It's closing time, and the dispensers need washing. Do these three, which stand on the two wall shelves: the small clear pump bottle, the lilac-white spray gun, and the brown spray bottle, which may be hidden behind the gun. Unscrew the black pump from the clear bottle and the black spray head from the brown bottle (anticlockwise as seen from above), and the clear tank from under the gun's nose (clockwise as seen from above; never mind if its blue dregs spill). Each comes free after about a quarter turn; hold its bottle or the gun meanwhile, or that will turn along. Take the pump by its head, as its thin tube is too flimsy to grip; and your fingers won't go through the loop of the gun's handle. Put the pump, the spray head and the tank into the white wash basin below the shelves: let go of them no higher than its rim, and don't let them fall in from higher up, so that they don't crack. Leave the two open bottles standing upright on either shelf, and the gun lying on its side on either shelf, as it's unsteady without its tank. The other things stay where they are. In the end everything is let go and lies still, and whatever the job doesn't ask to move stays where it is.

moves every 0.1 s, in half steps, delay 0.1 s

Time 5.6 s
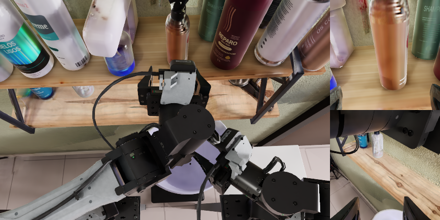C568 R516626281428530563566499575045 L504612318500517599600502499091

R502496502
R502496502
hold
hold
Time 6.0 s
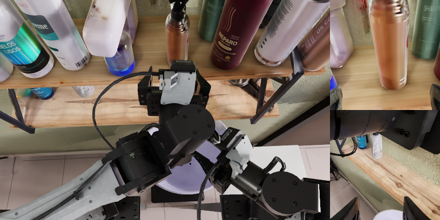C568 R517625282429529564567500575045 L504612318500517599600502499091

hold
L501500514
L501502531500504500500
L500504557500508500500
L498508579500510502500
L503512562497512506500
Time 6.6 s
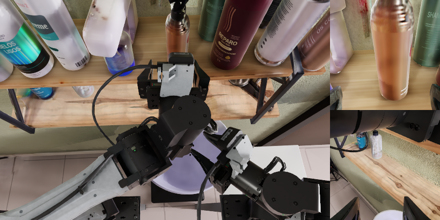C568 R517625282429529564567500574045 L503611324500515599600499500091

L509516563497516508500
L508508570499516504500
L506506558500512502500
L511504561497514504500
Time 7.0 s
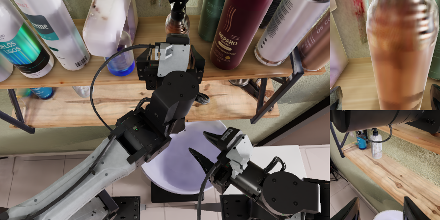C568 R517625282429529564567500574045 L503613335502515599600501497091

L510494567500512500500
L505484562502508498500
L509476554505508497500
L507476550505508497500
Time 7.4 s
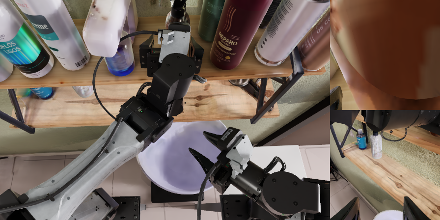C568 R517625282429529564567500574045 L504617344505517598600503494091

L505480550505506497500
L502482543503506496500
L504480537
L500470533505504495500
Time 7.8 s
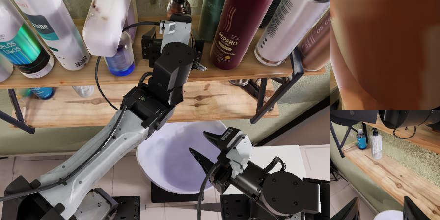C568 R517625282429529564567500574045 L505618350507518598600503493091

L499470530505502497500
L497476530
L497478530
L494482532
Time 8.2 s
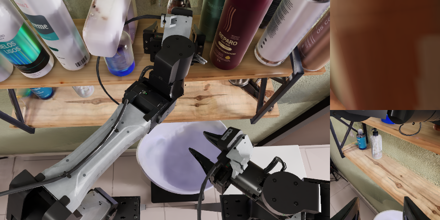C568 R517625282429529564567500574045 L506617353508517598600503492091

L493484527
L492486521
L493486517
L493486517
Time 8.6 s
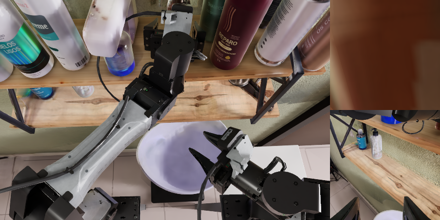C568 R517625282429529564567500574045 L506616355508517598600502491091

L493486517
L491486517
L492490511
L495492505
L498494502
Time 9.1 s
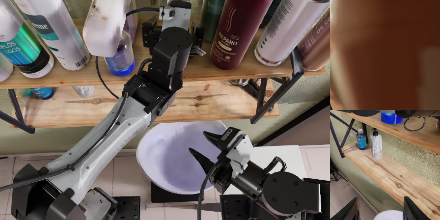C568 R517625282429529564567500574045 L505615357508516598600502491091

L498496502
hold
hold
hold
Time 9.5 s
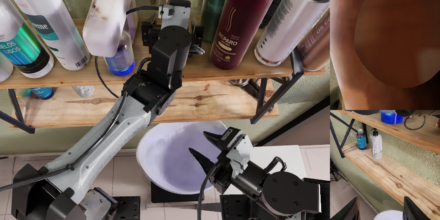C568 R517625282429529564567500574045 L505615357508516598600502491091

hold
L505498495
L508498491
L510498488502500498491
L515500484502500498491
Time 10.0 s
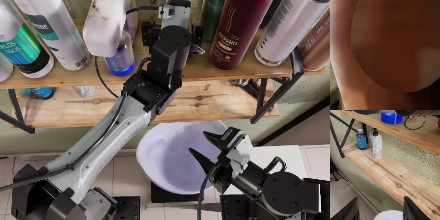C568 R517625282429529564567500574045 L505615357508516598600502491089

L516500480
L515500482
L516502480
L514502480
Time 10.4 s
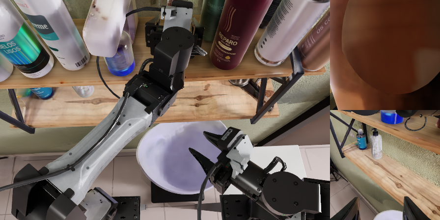C568 R517625282429529564567500574045 L506615356508516598600502492082

L513502482
L509502483
L506502487
L509502485
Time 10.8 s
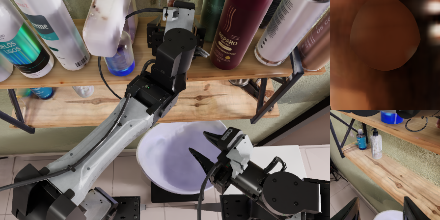C568 R517625282429529564567500574045 L507615356508516598600502492082

L509502485
L508502487
L504502489
L499504492
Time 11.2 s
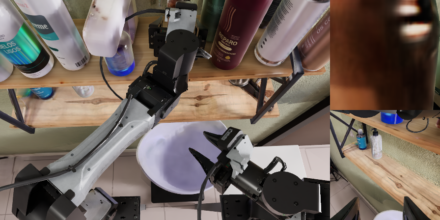C568 R517625282429529564567500574045 L508615355508515599600502491082

L497502493
L497496495
L499494496
L499494496
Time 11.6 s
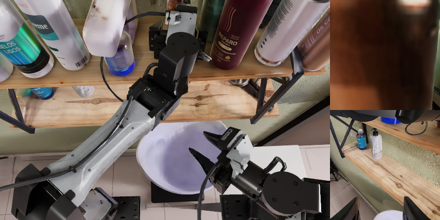C568 R517625282429529564567500574045 L508616354508516598600502492082

hold
hold
hold
hold
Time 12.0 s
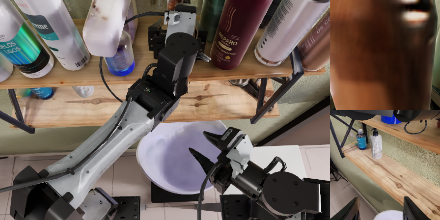C568 R517625282429529564567500574045 L508615354508515599600502492082

L502502502500500500460
L502500502500500500460
L502502502500500502460
L500502502498500502460
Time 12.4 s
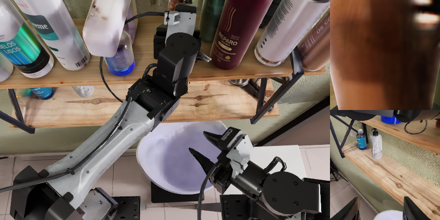C568 R517625282429529564567500574045 L508615354508515599600501492048

L500502502498500502460
L500502502500500502460
hold
L500494498
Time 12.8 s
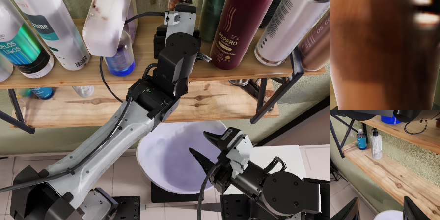C568 R517625282429529564567500574045 L508615354508515599600501492047

L499486496
L497474471500504500490
L493460446500508500490
L489458423502512498490
L487454412509514494490
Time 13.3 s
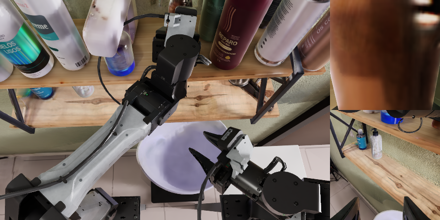C568 R517625282429529564567500574045 L507614349510518598599503489047

L486462410509514494490
L491476437505510495490
L492486440505510497490
L490494431504512499490
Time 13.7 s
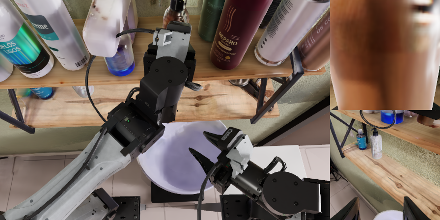C568 R517625282429529564567500574045 L505609336517515598599501483047

L485494416504516499490
L485484436507510495490
L484494440507512495490
L487518437504514499490
